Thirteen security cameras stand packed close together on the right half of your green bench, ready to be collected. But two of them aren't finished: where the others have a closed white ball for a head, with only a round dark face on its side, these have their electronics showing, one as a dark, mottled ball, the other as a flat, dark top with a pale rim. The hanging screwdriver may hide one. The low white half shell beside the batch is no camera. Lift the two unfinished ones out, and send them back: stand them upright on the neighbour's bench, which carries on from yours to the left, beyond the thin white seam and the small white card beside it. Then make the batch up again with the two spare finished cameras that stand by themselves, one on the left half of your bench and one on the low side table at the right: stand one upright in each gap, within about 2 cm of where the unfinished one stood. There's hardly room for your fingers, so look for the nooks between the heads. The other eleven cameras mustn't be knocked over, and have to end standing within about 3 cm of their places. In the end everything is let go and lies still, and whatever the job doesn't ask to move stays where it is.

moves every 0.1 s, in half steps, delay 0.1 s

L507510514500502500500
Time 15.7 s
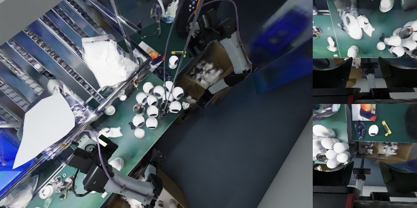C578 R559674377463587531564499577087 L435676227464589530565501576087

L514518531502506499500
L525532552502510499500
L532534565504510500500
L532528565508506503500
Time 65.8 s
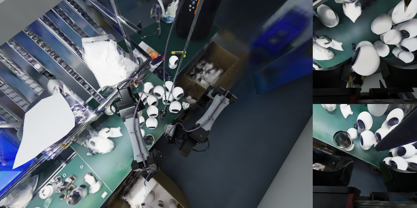C578 R518706256426560529529489595086 L466696286483593531588500548084

L509502552512506505490
L505496540511504503490
L502496533512502505490
L501498527509500504490
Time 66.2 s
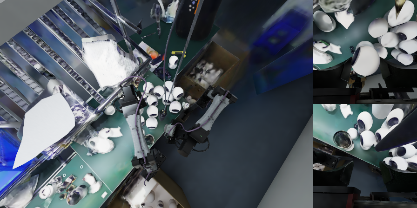C578 R518706256426560529529489595086 L467699291483593533589500546084

L501504524509502504490
L504508520506502503490
L503508519506502503490
L504500520509502504490
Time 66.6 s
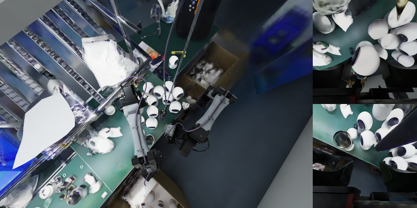C578 R518706256426560529529489595086 L467702292483593533589500545084

L503494519509502504490
L502486517509500504490
L502480517511500503490
L501480515509500504490
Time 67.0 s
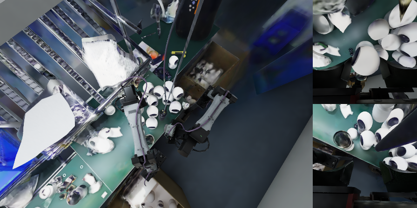C578 R518706256426560529529489595086 L467704292483593533589500545084

L503480514509500504490
L503480514508500503490
L502482512508500503490
L501482511508500503490
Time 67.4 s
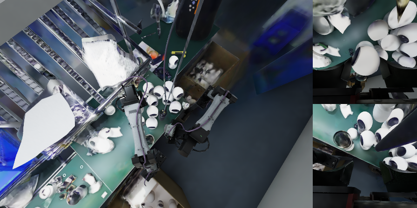C578 R518706256426560529529489595086 L468704293483592534589500545084

L498482510508500503490
L499482507505500502490
L499484503
L499486503
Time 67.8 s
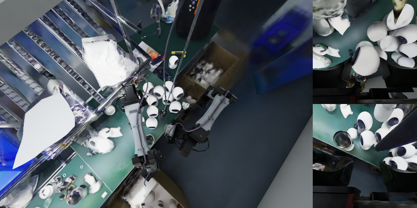C578 R518706256426560529529489595086 L467703294482592536589500545084

L501494497
L501496497
L500498496
L500498496
L500498496
L500498496
L500498496
L500498496
L501498497
L501498497
L501498497
L501498497
L500500496
L500500496
L500506496
L499510494
L499514494
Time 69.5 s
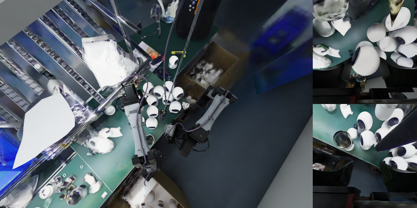C578 R518706256426560529529489595086 L467702295482591537589500545084

L498522492
L497532495
L496534500
L493532508
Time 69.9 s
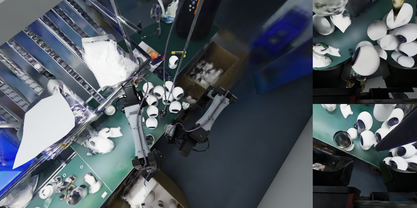C578 R518706256426560529529489595086 L468703292482592535589500545084

L492530511
L492528511
L493530508
L493530508
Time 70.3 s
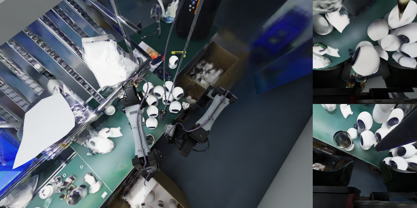C578 R518706256426560529529489595086 L468705293482592535589500545084

L493528508
L493528508
L493528508
L493528508
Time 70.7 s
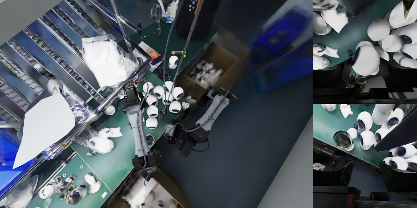C578 R518706256426560529529489595086 L468708293482592535589500545084

L493528508
L493530508
L495528507
L495528507
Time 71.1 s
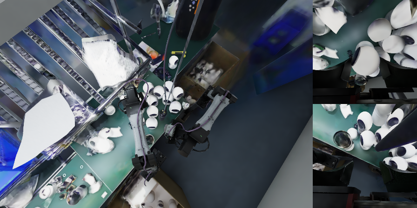C578 R518706256426560529529489595086 L468710293482592535589500545084

L493530508
L495528507
L494530505
L494530505
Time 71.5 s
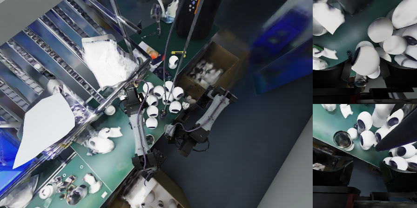C578 R518706256426560529529489595086 L468713293482592535589500545084

L494528505
L493528508
L493530508
L494530505
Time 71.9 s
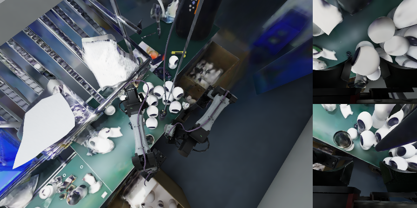C578 R518706256426560529529489595086 L468715293482592535589500545084

L494532505
L494530505
L494528505
L494530505
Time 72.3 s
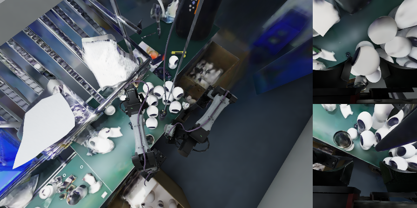C578 R518706256426560529529489595086 L468718293482592535589500545084

L495532503
L496530505
L496532505
L494530505
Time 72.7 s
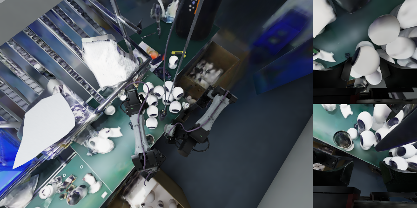C578 R518706256426560529529489595086 L468720293482592535589500545084

L494530505
L496532505
L495534503
L495534503
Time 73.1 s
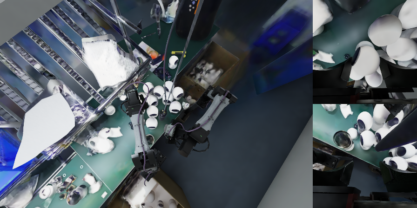C578 R518706256426560529529489595086 L468723293482592536589500545084

L495534503
L494532505
L496532505
L495536503
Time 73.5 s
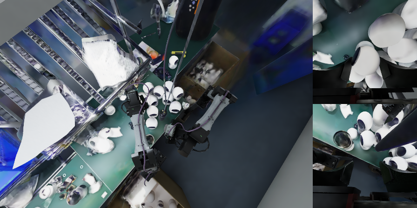C578 R518706256426560529529489595086 L468725293482591536589500545084

L495538503
L495538503
L496536502
L496538500
